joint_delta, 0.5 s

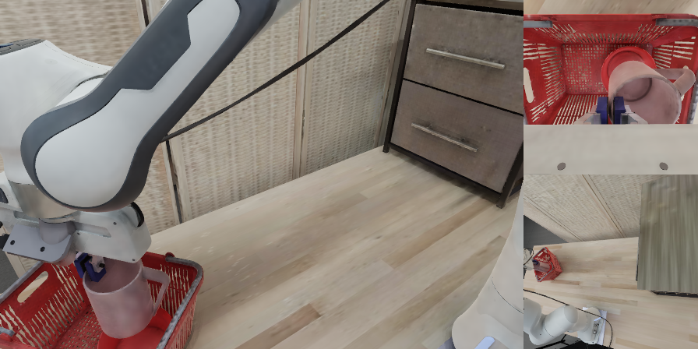R joints 35 24 21 -111 -10 133 -24, 355 506 192, 0 0 -100, -75 -66 1, 5. Camera -72 490 566, 72 -45 -53, -54 -84 -2

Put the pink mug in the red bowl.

R515569480493463576524495
